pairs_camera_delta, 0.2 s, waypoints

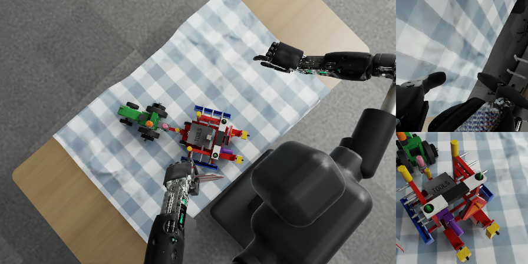R 214 -248 994, -69 -17 71, -69 -15 -71, 41, tips 16 18 146, -1 83 140, -2 40 81, -17 39 79, -33 39 78. L -3 134 840, 48 23 85, -13 -94 32, 5, tips 3 38 143, 18 69 133, 14 40 79, 28 40 75, 44 41 72. Camera 1104, 0 -10 -99

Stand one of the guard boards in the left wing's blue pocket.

R: position x=+0 y=+0 z=+0 grip=+7 thumb thumb_x=+0 thumb_y=+0 thumb_z=+0 index index_x=+0 index_y=-1 index_z=+0 middle middle_x=+0 middle_y=+0 middle_z=+0 little little_x=+0 little_y=+0 little_z=+0 | L: position x=+4 y=-4 z=+13 rotation rx=+3.4 ry=-5.4 rz=+6.6 grip=-5 thumb thumb_x=+0 thumb_y=+0 thumb_z=+0 index index_x=+0 index_y=+0 index_z=+0
